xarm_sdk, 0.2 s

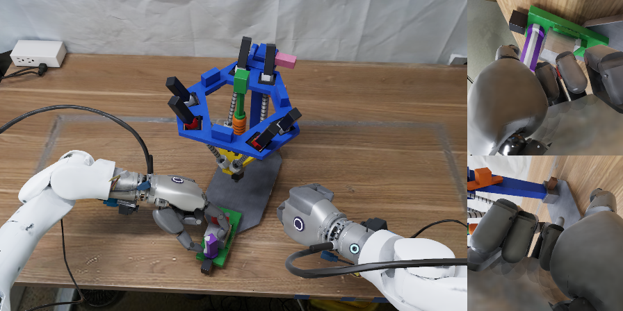R 424 -121 158, 76 -27 -59, -38 -92 -7, 54, tips -36 -135 237, -33 -200 239, -7 -141 131, 15 -145 126, 32 -144 124. L 383 75 78, -44 -41 -80, 66 -75 3, 37, tips -51 138 238, -49 182 238, -18 134 146, 1 139 144, 16 150 121. Camera 2 10 853, 61 3 -79, 5 -100 1
right.set_servo_cartesian([423.8, -121.0, 158.1, -173.3, -53.5, -27.6])
right.set_gripper_position(482)
right.move_thumb(-36.1, -135.0, 236.7)
right.move_index(-32.6, -200.2, 238.6)
right.move_middle(-6.7, -140.7, 131.4)
right.move_ring(15.2, -145.2, 126.4)
right.move_little(31.7, -144.2, 124.2)
left.set_servo_cartesian([382.7, 74.5, 78.4, 178.0, 36.6, 39.8])
left.set_gripper_position(327)
left.move_thumb(-50.9, 137.6, 238.2)
left.move_index(-48.6, 182.3, 238.3)
left.move_middle(-17.5, 134.4, 146.0)
left.move_ring(1.3, 138.5, 143.5)
left.move_little(16.1, 149.7, 121.4)

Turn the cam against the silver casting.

right.set_servo_cartesian([423.9, -121.2, 158.2, -173.3, -53.5, -27.6])
right.set_gripper_position(503)
right.move_thumb(-36.0, -135.1, 236.7)
right.move_index(-32.6, -200.1, 238.6)
right.move_ring(15.2, -145.2, 126.3)
right.move_little(31.7, -144.1, 124.4)
left.set_servo_cartesian([381.4, 73.0, 90.6, 178.6, 36.3, 46.4])
left.set_gripper_position(348)
left.move_thumb(-50.8, 137.7, 238.2)
left.move_index(-48.6, 182.2, 238.3)
